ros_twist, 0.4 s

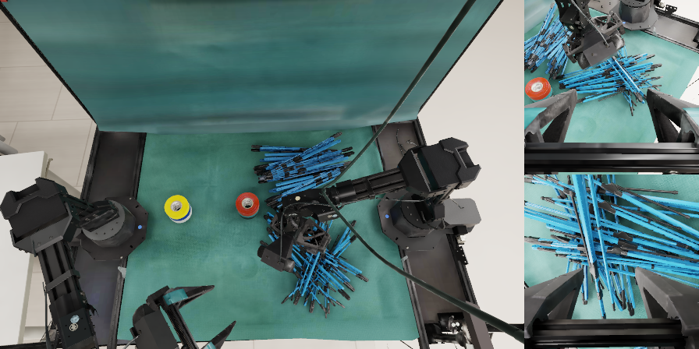R -99 -105 147, -18 -25 -95, 52 80 -31, 46. L -259 96 365, 49 -76 -43, -84 -54 1, 70. Camera -287 19 980, 43 -2 -90, -4 -100 0

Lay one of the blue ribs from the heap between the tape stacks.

right_twist: {linear: {x: -0.054, y: 0.001, z: -0.006}, angular: {x: -0.05, y: 0.02, z: 0.15}}
right_gripper: {position: 0.045}
left_twist: {linear: {x: 0.000, y: 0.000, z: 0.000}, angular: {x: 0.00, y: 0.00, z: 0.00}}
left_gripper: {position: 0.070}
